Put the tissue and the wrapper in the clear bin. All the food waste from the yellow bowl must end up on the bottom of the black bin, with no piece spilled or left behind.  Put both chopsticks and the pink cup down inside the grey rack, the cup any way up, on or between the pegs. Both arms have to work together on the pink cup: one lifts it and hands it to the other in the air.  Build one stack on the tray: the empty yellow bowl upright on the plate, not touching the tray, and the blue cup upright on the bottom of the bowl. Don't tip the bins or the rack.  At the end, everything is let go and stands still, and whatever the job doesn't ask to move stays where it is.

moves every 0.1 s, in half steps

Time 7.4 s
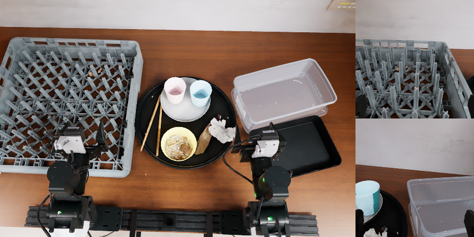C566 R549677323496506600600493504094 L427680326500509600600499500094

R493500507496498498500
R485502512492494497500
R469498526485488492500
R458484535484482486500
R445472546480478482500
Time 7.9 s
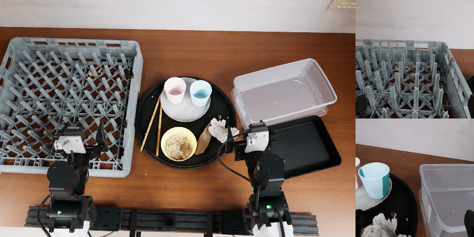C566 R544684326489520597599491513094 L427680326500509600600499500094

R440462553480476480500
R436460559480474480500
R436458561482474480500
R434462562480472482500
R431464562480470482500
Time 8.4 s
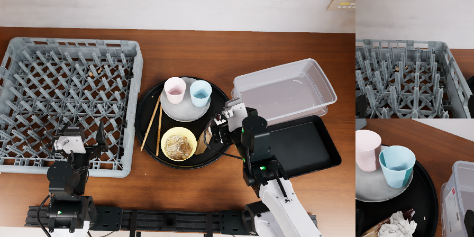C566 R531686337477550583592484535094 L427680326500509600600499500094

R427462565480470484500
R423464565480468484500
R421464567480466486500
R421464567480466486500
R419466567479466488500
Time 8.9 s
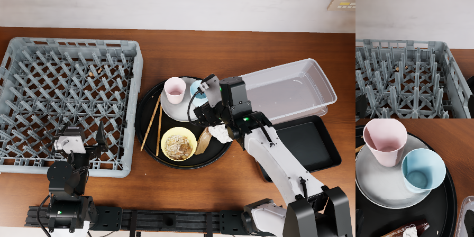C566 R519687347471571564582485554094 L427680326500509600600499500094

R417468568479466488500
R417468570479466488500
R415470570479464488500
R415472572479464490500
R415474570481466492500
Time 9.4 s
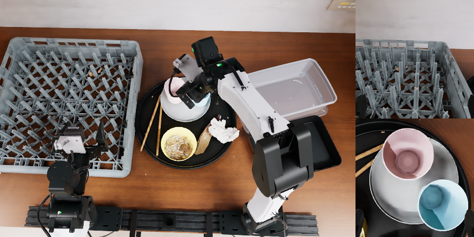C566 R504688360472590532566494574094 L427680326500509600600499500094

R437474551492474497500
R445488544496478500500
R454498537494480499500
R452508538492482499500
R457512531492484499500
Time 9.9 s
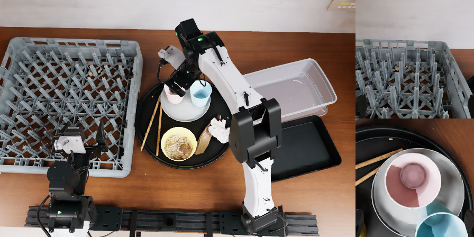C566 R496691367474595518557500582094 L427680326500509600600499500094

R466508522498488502500
R474502517505490506500
R479500510505494506500
R481504510505494506500
R483510508503496506500
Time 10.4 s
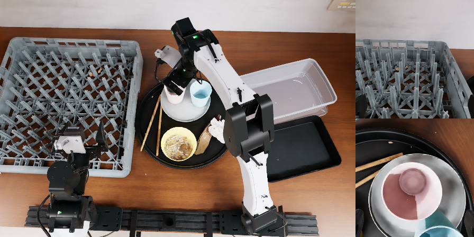C566 R494693369474595517555500584094 L427680326500509600600499500094

R482518504500494504500
R486524500498496504500
R486522500
R488516497
R488508499
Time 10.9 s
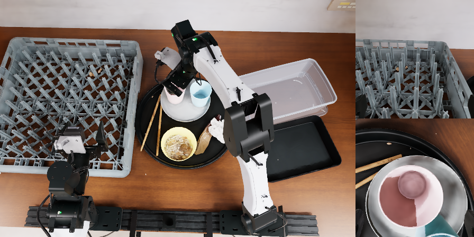C566 R494695369474595517554500584094 L427680326500509600600499500094

R488506499
R488504499
R486504500
R486504500
R488504499
R488504499
R488504499
R486504500
R486504500
R490504499
R490504499
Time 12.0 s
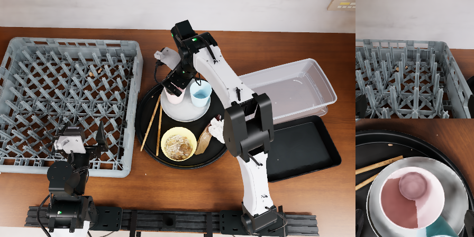C566 R493695369473595517554500584094 L427680326500509600600499500094

R492504499
R492504501
R492504501
R492504501
R492504501
R492504501
R492504501
R492504501
R492504501
R494502501
R494500501
hold
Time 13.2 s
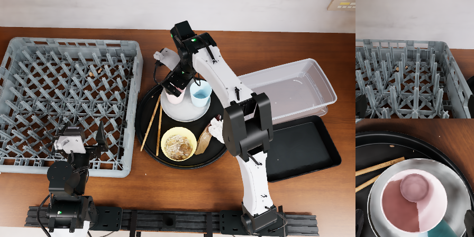C566 R492696369472595516553501585094 L427680326500509600600499500094

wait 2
R496508502
R496516502
R496540502
R496564500
R500576496 L504500504498504496500
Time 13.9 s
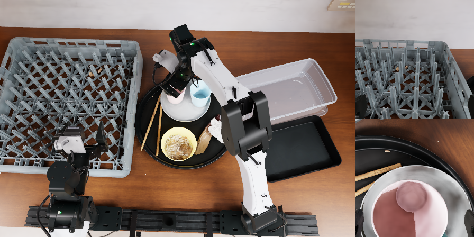C566 R491702371471594519553500585094 L427680326500509600600499500094

R503576492494500497500 L507500509495506491500
R503548492 L514498517488512483500
R503522494 L523492522485518476500
R502504496500500500468 L529476525488522469500
R502498498500500500468 L535462526492524467500
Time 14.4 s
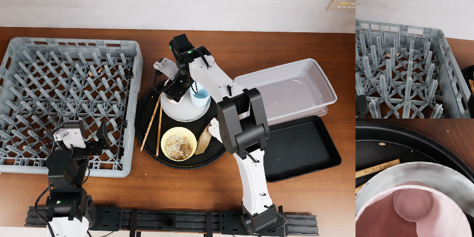C566 R491710370472594517553501585076 L429684330507522597599487496094

R502498496500500500485 L537462528492526467500
R502498496500500498489 L537462528490526467500
R504490496500500498489 L536462530490528465500
R504480498500500498489 L538460530492528465500
R502456498 L538460530492528465500
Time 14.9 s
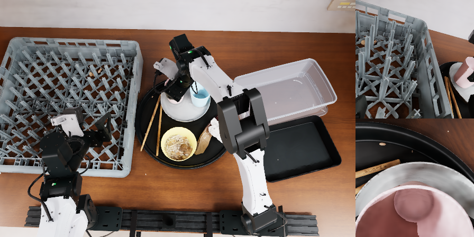C566 R492710369472595515553502585074 L434684335524531592593465487094

R500430500 L539460528492528465500
R497412508502506514490 L536458530492526467500
R495404513499514526490 L536458530492526467500
R497416506492520537490 L534458530492526467500
R501420508489526544490 L534460530492526467500
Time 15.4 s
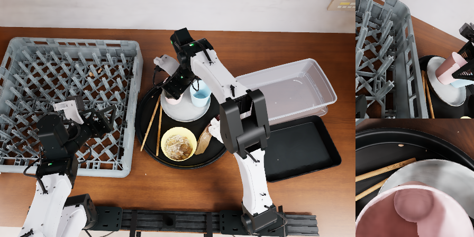C566 R490704367467594509554511584074 L439684340541536584582446483094

R507422507487530548490 L532462531492526465500
R504420502485532548490 L532458531492526465500
R501422494483530550490 L532460531490524465500
R501422490483530550490 L532460531490526467500
R503424488482530550490 L530460531490526467500
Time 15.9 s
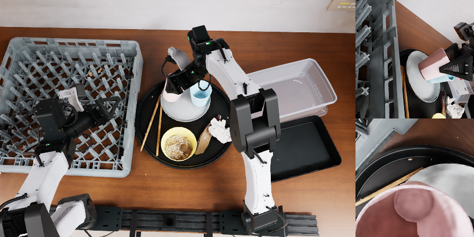C566 R491699367443582506562538568074 L444683346560535572564426483094

R505424487479530549490 L530462531490526467500
R503422490479528549490 L529462529490524465500
R503422488480528551490 L529464529490524465500
R505422487480528551490 L529464529490526465500
R506422485477528549490 L529466529488526465500
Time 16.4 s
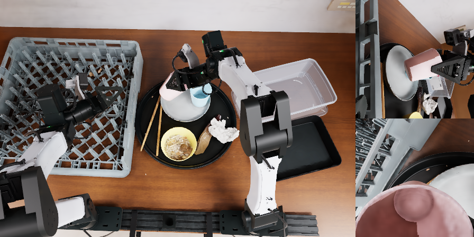C566 R491695367424564508559563551074 L448682351574528561546412486094

R506422485475528549490 L531468527488528465500
R508424483473528549490 L531468527486528463500
R510426481471528550490 L533470524486528463500
R512428481469526548490 L535470522484528464500
R512430479467526548490 L534472520482528464500
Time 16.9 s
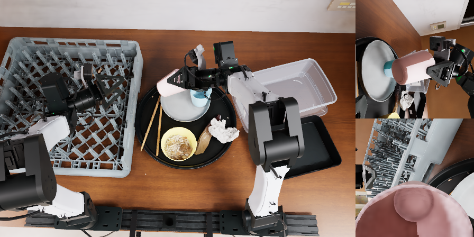C566 R491690366412544516546581536074 L452680357584518551527404489094

R512432481465524548490 L532474521480530464500
R516436478461524547490 L538478520476530464500
R516442478457524545490 L542480519474530465500
R518448480458522541490 L551484510475524473500
R516454484460520535490 L551492502473520479500
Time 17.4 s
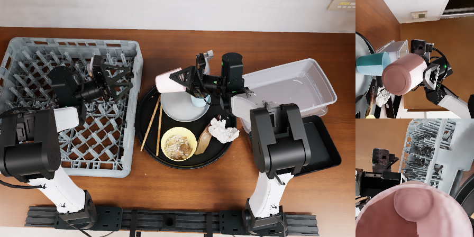C566 R491683364405518526523595519074 L460677362593503537505400495094

R517458490465516528490 L546492501480514486500
R518458496472514523490 L539494504487510491500
R516460500482512516490 L527494507491506495500
R516464502486512516490 L521492510
R516464502490514515490 L517492512
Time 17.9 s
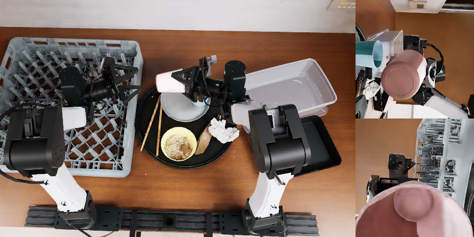C566 R491681362405509528511599506074 L466677361595501532500400504094

R517466504488516515490 L519492512
R517472506486518516490 L521492512
R517470508488518517490 L521494512
R515476508487516513490 L517494512
R513484511487512510490 L512494513
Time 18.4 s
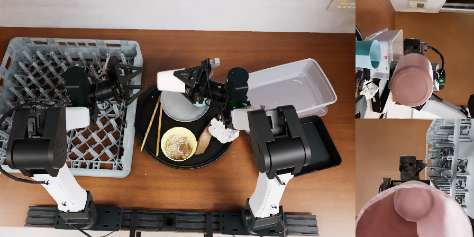C566 R492678361405502532502600500074 L469677361595501531500400505094

R511486511492512505490 L506494513
R511484511498510504490 L503494512
R511486511500510502490 L503494512
R511486511500508502490 L503494512
R509486511500508502490 L505494511
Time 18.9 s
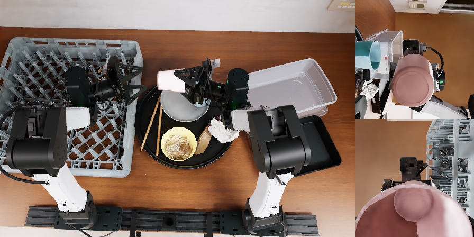C566 R492678361406502533501600497074 L469677361595501532500400505094

R509486511500508502490 L505494511
R509486511500508502490 L503494512
R509486511500508502490 L503494510
R509486511500508500490 L505494509
R509486511502508500490 L505494511
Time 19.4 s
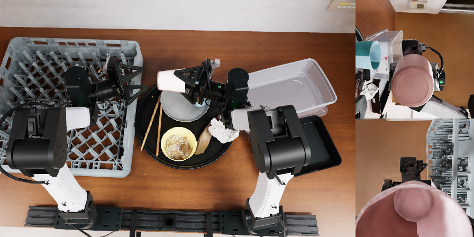C566 R492678361406502533501600497074 L469677361595501532500400505094

R509486511502508502490 L503494512
R509482511504508502490 L505494509
R511484511504508502490 L503494510
R511486511502508502490 L505494509
R509486511502508502490 L505494509
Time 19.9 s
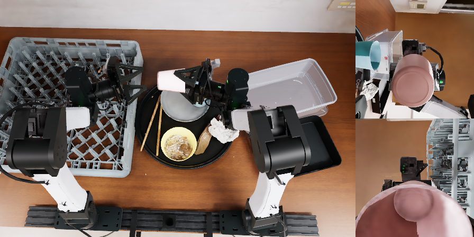C566 R492678361406502533501600497074 L469677361595501532500400505094

R509486511502508500490 L503494512
R509486511502508500490 L505494509
R509486511502508500490 L505494509
R509484511504508502490 L505494509
R509484511504508502490 L505494509
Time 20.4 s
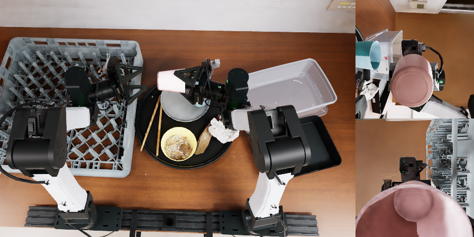C566 R492678361406502533501600496074 L469677361595501532500400505094

R509484511504508502490 L505494509
R509486511502508500490 L503494510
R511486511502508500490 L501494508
R511486511502508502490 L500496504
R509482511504508502490
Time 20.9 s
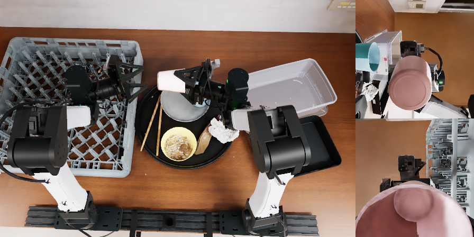C566 R492678361406502533501600496074 L470676362595501531500400503094

R509484511504508502490
R509486511502508500490
R509486511502508500490
R509484511502508502490 L506500501
R509484511504508502490 L512502501
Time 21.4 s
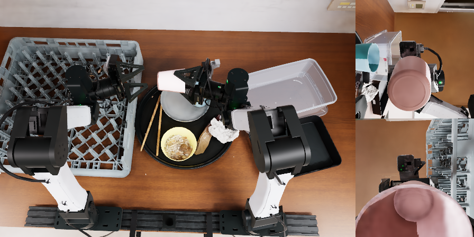C566 R492678361406502533501600496074 L470676362595501531500400503094

R509484511504508502490 L530506499
R511484511502508502490 L542508499
R511486511502508500490 L554510498
R509486511502508500490 L559510501
R509484511502508502490 L555506504
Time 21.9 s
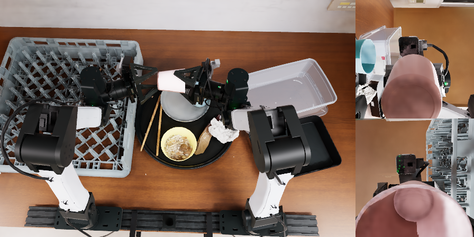C566 R492678361406502533501600496074 L481678361596501529500400502094

R509482511504508502490 L551504508
R509484511504508502490 L527500511500494500460
R509484511504508502490 L509500509500494500460
R511484511504508500490 L497500508500496500474
R509488511500508500490 L497498506500496500484
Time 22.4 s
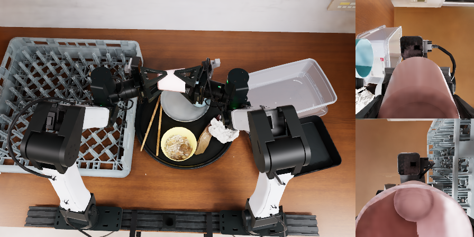C566 R492678361406502533501600497074 L487678361596501529500400503063

R509488511502508500490 L497498506500496500484
R509486511502508500490 L497496506502496500484
R509486511502508500490 L497496506
R509486509502508500490 L497496506
R509486511502508500490 L497496506
R509486511502508500490 L497496506
R511486511502508500521 L497496506
R511486511502508500521 L497496506
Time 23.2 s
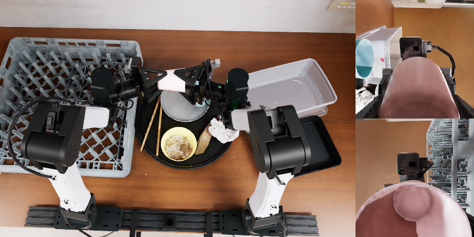C566 R492678361406502533501600496080 L487678361595501530500400503063

R509484509504508502514 L496496504
R509484509504508502500
R509484509504508502500
R509486511502508500500
R519490510502508500500
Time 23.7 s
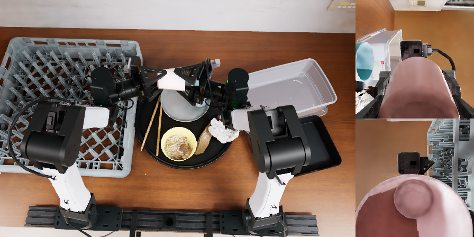C566 R492678361406502533501600497093 L486678362595501532500400503063

R525492507502508500500
R544498499505504493489
R562506493509500489489
R560500483518492478494 L492498499
R556504480522488467500 L480494500
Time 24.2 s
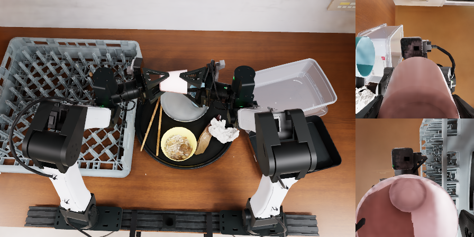C566 R497680358404510528508599494083 L488679360596502528501400504063

R552500482532484462500 L450490506502496502490
R553500486544482461500 L425486510503492506490
R553504490552480460500 L397482514506488521490
R500500500500500500500 L500500500500500500490
R500500500500500500500 L500500500500500500490
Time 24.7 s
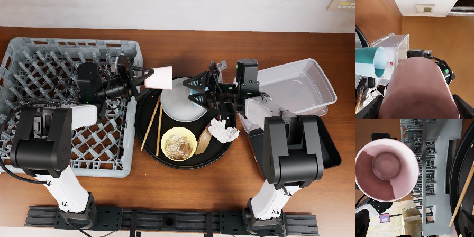C566 R501683355404521520521598498083 L478679363594506532505400504063

R498510486466504502500 L507528493478502498490
R504518481466502500500 L482534500474496501490
R502488502 L488512499492498501490
R502488504 L497512494492500501490
R502488502 L497510494492500501490
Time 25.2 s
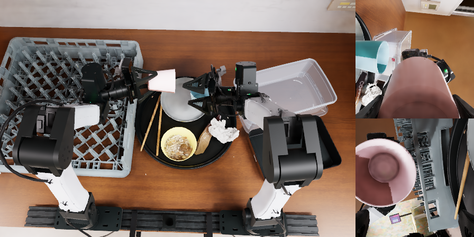C566 R501687353405524518521596482083 L479682363594509532505401513063

R502488504 L498508496
R502488504 L498508496
R502488502 L498506496
R502488504 L498506496
R502488504 L498506496
R502488504 L498506496
R504480500504498498500 L491502495496500502490
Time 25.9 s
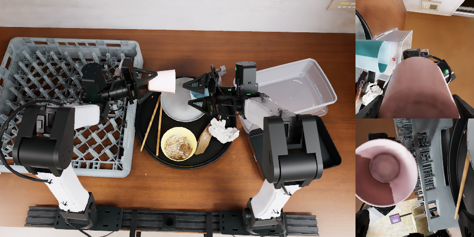C566 R501687353405525517521596480083 L479683363594510531505401515063

R508474495505496493500 L485494496499500506490
R515458492517490486500 L471476495504500514490
R520436496532486482500 L463448496514502519490
R522424498548482481500 L453424497527506523490
R526422501556480480500 L451418497533508526490
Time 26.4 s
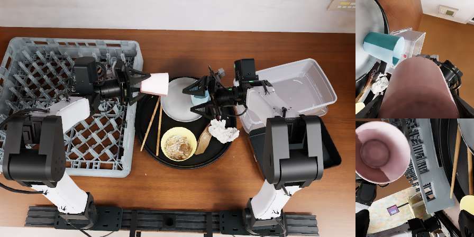C566 R502686347406533507530592473083 L473683361592523530514405529063

R531432505556480478500 L451426497535510528490
R531442505556480476500 L451434497538512530490
R534454502555478472500 L452444499536512532490
R538466498553476468500 L450450502536512532490
R540480500552472464500 L440456501535512538490
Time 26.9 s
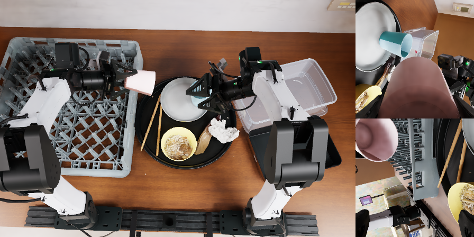C566 R506677343411546499546589497083 L461673359588541526535409524063

R542494501552470462500 L430462502533512545490
R544508501548468460500 L424476503532512549490
R546520499544468459500 L420492505528512551490
R546526499541468457500 L420508503522512552490
R546526497539468457500 L418518503516512553490
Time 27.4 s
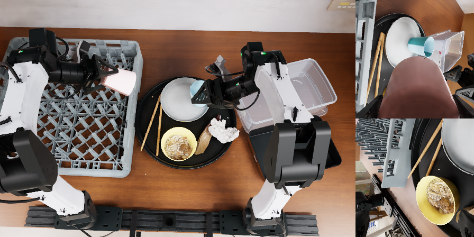C566 R512680340424565495561574527083 L446668357574562528561422512063

R544524495537468458500 L416522501512512553490
R544520493536468458500 L415522499510510553490
R543514491536468458500 L413522500510510553490
R541510487536468458500 L413520498506508552490
R542506483535468456500 L413520496504508552490
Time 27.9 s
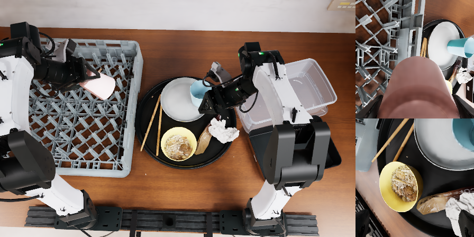C566 R518686339442581495569552551083 L430669356551581529583445505063

R544506477533468456500 L413520494504508552490
R544512479533468456500 L413520492502508552490
R546514481531468456500 L410516490502506552490
R546514481531468456500 L410512490502506552490
R546512481531468456500 L410508488502506554490
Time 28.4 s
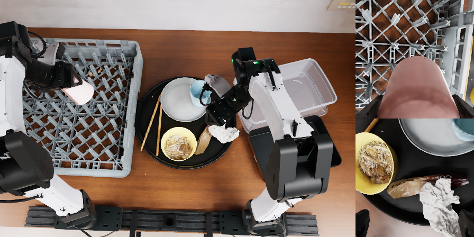C566 R524691335464593500565525571083 L414673354525593528596473501063

R544522483530472460500 L420516489503506548490
R541528485524478465500 L432522489505504542490
R535528486519482470500 L448528482502504532490
R529518489513488476500 L464524480499502524490
R521512494512492483500 L478522482498502514490
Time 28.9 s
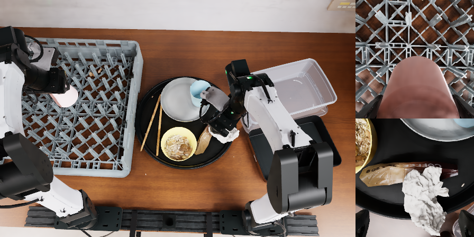C566 R528698333478597506558508581083 L404677354506595530600494498063

R518508496511496489500 L488520485499500508490
R513506494507496491500 L492518487
R511504495507498493500 L495516489
R510504499508498495500 L497514488
R509506495506498495500 L497514490
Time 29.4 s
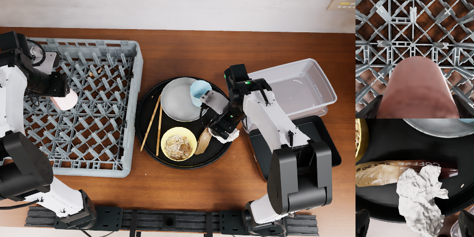C566 R529702333481598508557504582083 L402682353504595530600497497063

R509506495506498495500 L499514488500500504490
R510502497506500495500 L499510490
R510496497503500494500 L499504488
R510492497503500494500 L499500490
R510490499504500496500 L501500492
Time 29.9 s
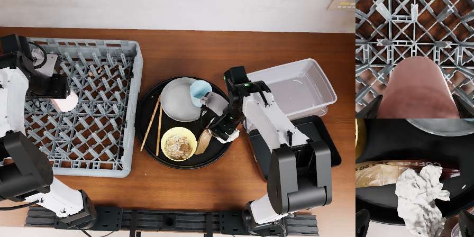C566 R529704333481598509556504583083 L402683353503596529600498497063

R510490497504500496500 L501500492
R508490497504500496500 L501500492
R510490497504500496500 L501500492
R510490497504500496500 L501500492
R510490497504500496500 L501498494
R508492497504500496500 L500498496
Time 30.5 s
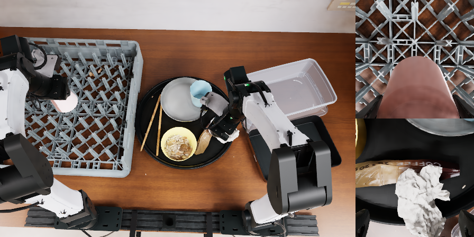C566 R529704333481598509556503583083 L402683352502595530600498497063

R508490497504500496500
R508490497
R508490497
R508490497
R506490497
R506490497
R506492497
R506492497
R506492497
R504492498
R504492498
R504492498
R504492498
R504492498
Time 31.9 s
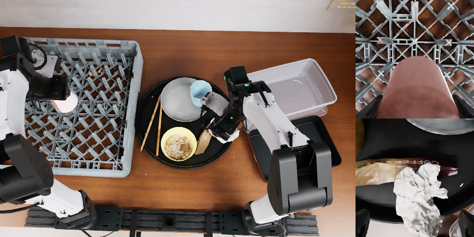C566 R530703333482598510556502583083 L402683352502595530600499497063

R504494498
R502496498
hold
hold
hold
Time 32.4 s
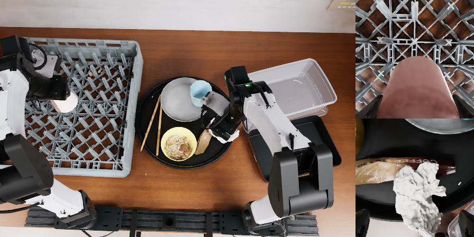C566 R530703333483598510556501583083 L402683352502595530600499497063

R504510498498496496500 L500500500500500500505
R508518497495492492500
R513540494490484483500 L498504500
R519562492483476474500 L498508500
R519586492483478476500 L496518502
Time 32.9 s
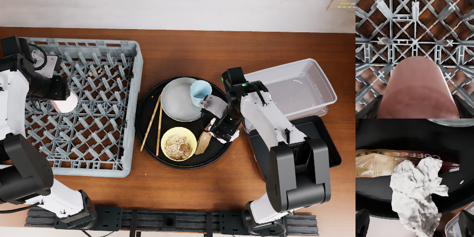C566 R532707332490599506550500587083 L402684352502595530600499497063

R516594496488484481500 L494526503502500500500
R512588497493490489500 L496540502
R508584495493494493500 L500550498
R505560493491496495495 L504554496
R503538492492498497495 L504558496
